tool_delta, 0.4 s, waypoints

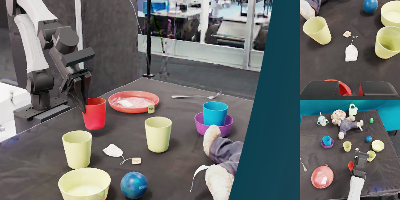R -194 476 1133, 51 70 -49, -77 11 -63, 5. Camera 568, 0 37 93, 100 0 0

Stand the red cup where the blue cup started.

R485501512502496501495
